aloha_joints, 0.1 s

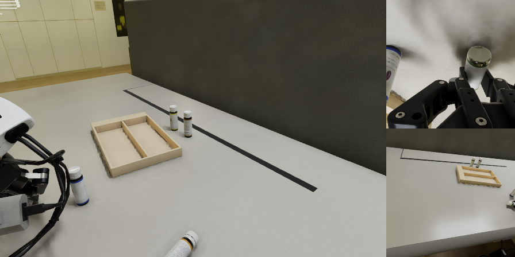R joints -90 48 45 -158 -34 178 -84, 359 -41 22, 23 49 -84, -91 43 0, 24. Camera 385 -513 334, 57 69 -44, 77 -64 -1
[-1.569, 0.835, 0.778, -2.750, -0.585, 3.115, -1.458, 0.28]

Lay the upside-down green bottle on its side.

[-1.569, 0.837, 0.778, -2.749, -0.586, 3.115, -1.459, 0.00]
